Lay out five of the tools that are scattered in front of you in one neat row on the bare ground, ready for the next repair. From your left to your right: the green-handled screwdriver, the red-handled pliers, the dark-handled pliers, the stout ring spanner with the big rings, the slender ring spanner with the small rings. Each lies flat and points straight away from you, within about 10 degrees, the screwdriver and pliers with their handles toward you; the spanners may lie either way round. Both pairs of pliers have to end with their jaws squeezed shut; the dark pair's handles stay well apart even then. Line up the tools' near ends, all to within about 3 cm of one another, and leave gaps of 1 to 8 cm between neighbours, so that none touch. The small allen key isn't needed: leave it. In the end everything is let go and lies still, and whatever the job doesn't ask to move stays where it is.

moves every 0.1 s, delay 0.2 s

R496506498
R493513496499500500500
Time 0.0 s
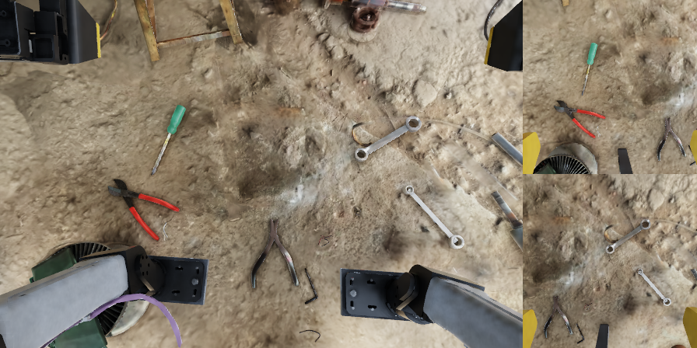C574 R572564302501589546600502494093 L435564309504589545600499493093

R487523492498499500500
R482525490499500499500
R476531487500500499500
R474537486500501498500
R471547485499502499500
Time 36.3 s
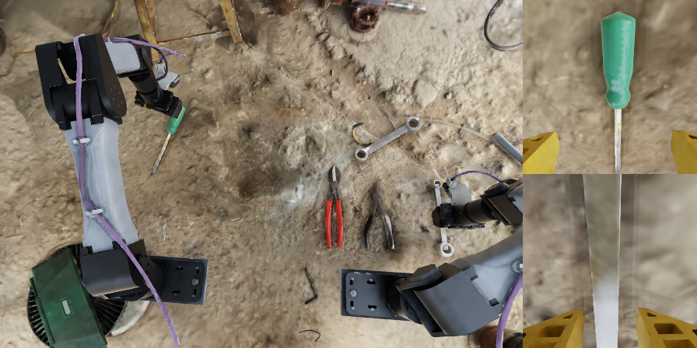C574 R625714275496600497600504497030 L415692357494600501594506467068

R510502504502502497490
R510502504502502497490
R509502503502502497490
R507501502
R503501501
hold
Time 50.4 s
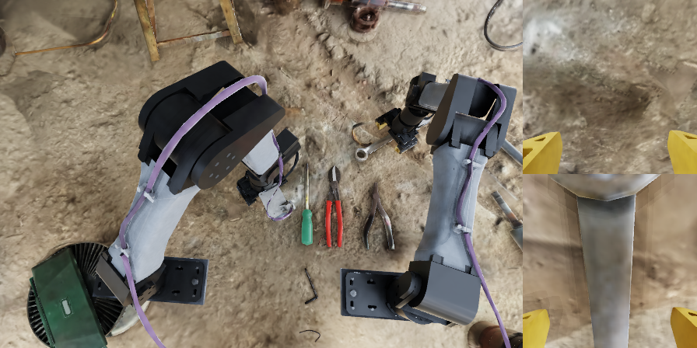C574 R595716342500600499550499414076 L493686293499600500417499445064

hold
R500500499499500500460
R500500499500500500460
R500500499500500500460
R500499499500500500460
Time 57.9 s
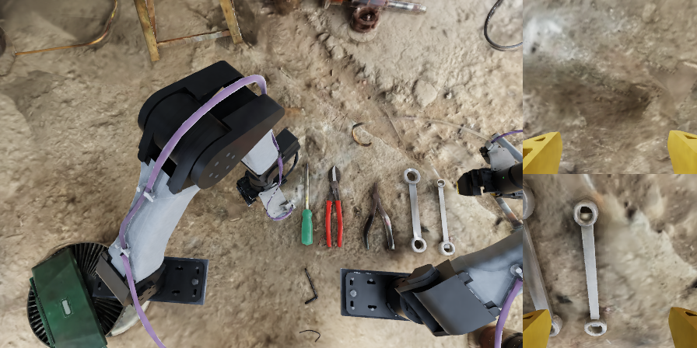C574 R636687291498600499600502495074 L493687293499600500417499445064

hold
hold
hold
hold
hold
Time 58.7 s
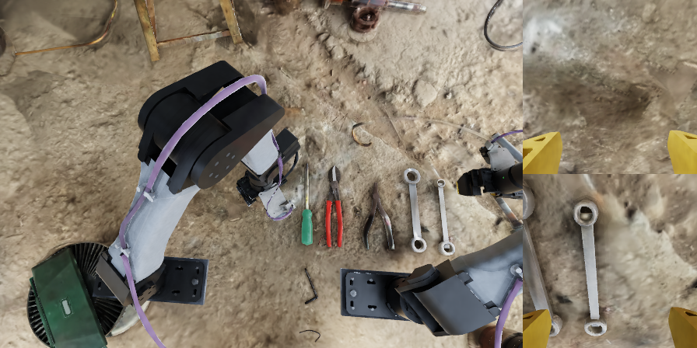C574 R636687291498600499600502495074 L493687293499600500417499445064

done
